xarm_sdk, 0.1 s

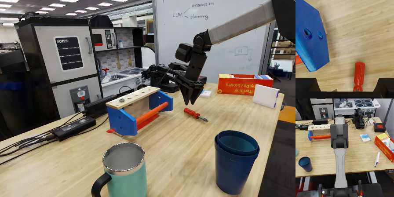R 511 -3 74, 29 13 -95, -28 -94 -21, 34. Camera 238 587 342, 61 -71 -36, -77 -64 -5
arm.set_servo_cartesian([510.7, -3.2, 73.6, -167.5, -13.6, -19.7])
arm.set_gripper_position(391)

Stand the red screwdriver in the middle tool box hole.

arm.set_servo_cartesian([511.2, -18.1, 77.8, -166.7, -13.4, -20.7])
arm.set_gripper_position(390)
